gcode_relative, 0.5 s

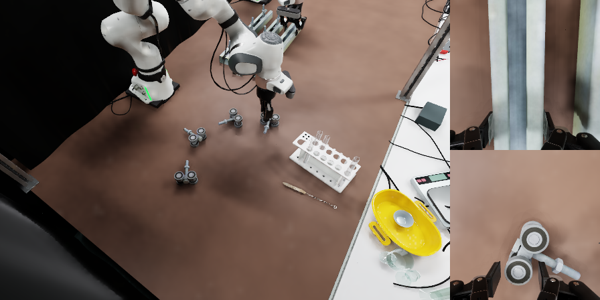R 522 -443 49, 1 0 -100, 64 -77 0, 48. L 349 197 27, 0 0 -100, -100 -1 0, 57. Camera 843 -1145 870, -36 46 -81, 84 54 -7

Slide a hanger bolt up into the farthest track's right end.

T1 G91 G1 X1.3 Y-3.8 Z31.0 A0.9 B-0.9 C2.8 S46.2
T2 G91 G1 X0.0 Y0.0 Z0.0 A0.0 B0.0 C0.0 S30.2
